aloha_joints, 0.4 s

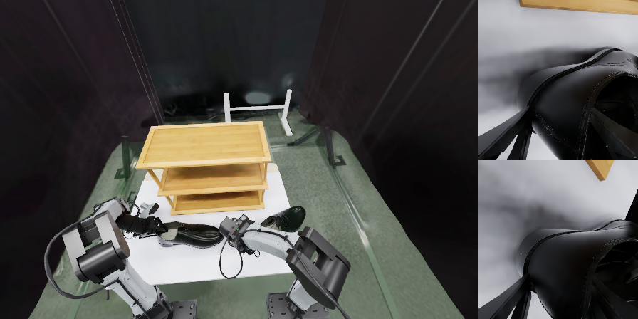R joints 46 90 47 -48 35 14, 230 -126 60, 39 -40 -83, 43 -71 55, 55. L joints 30 109 69 -65 32 38, 283 293 60, 7 -57 -82, -7 -82 56, 54. Camera -62 -30 854, 68 -4 -73, -7 -100 -1
[0.528, 1.909, 1.208, -1.136, 0.555, 0.655, 0.55, 0.811, 1.573, 0.815, -0.838, 0.603, 0.238, 0.56]

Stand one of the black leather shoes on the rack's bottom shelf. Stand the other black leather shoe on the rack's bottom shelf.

[0.529, 1.903, 1.204, -1.133, 0.551, 0.659, 0.38, 0.811, 1.570, 0.817, -0.841, 0.600, 0.238, 0.38]
